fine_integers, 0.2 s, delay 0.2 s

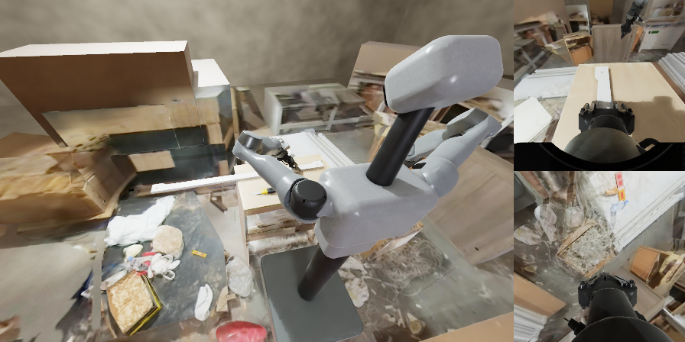R 388 -739 -33, 15 -44 -88, 83 -43 36, 2. L 557 -39 15, 2 -71 -71, -100 -2 -1, 44. Camera -317 438 867, 72 -15 -68, -20 -98 1
38766,-73892,-3289,23098,13169,-1244,164,55698,-3931,1484,17780,-17495,7460,4400

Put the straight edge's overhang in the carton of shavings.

36788,-80944,-6836,21850,14248,-1976,0,55677,-3931,1486,17804,-17499,7444,0
